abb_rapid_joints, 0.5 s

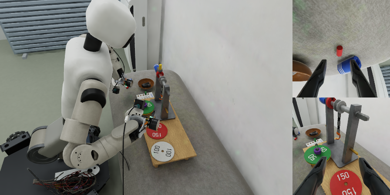R joints 21 -45 -11 -42 40 32 11, 197 -146 243, 60 78 -20, 80 -61 2, 46. L joints -45 62 -96 0 22 -32 40, 176 318 34, 32 38 -86, -77 64 -1, 33. Camera 41 -712 827, 19 73 -66, 97 -25 0
T_ROB_R: MoveAbsJ [21.0,-45.3,-11.2,-42.5,40.3,32.2,11.4], vmax, fine, tool0;
T_ROB_R: g_MoveTo 45.6;
T_ROB_L: MoveAbsJ [-45.4,61.5,-95.7,0.0,22.3,-32.4,40.5], vmax, fine, tool0;
T_ROB_L: g_MoveTo 33.0;

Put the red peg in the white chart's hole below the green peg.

T_ROB_L: MoveAbsJ [-45.1,53.9,-98.9,17.1,26.8,-25.6,31.8], vmax, fine, tool0;
T_ROB_L: g_MoveTo 33.3;
